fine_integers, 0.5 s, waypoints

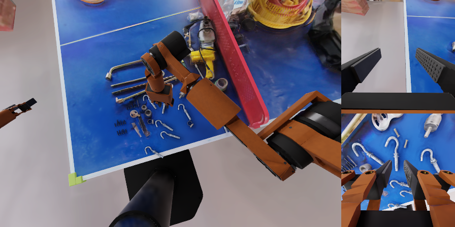R 384 -162 54, 1 1 -100, -47 -88 -1, 26. L 534 385 147, 71 0 -71, 2 -100 2, 72. Base. Camera 195 -172 651, 23 -1 -97, -28 -96 -5
38419,-16211,5357,-30388,7609,-49,2638,53398,38451,14673,28900,454,11931,7213,0,0,0

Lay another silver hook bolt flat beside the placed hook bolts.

38132,-15836,3740,-30388,7609,-49,2584,53490,38471,14750,28891,452,11952,7214,0,0,18
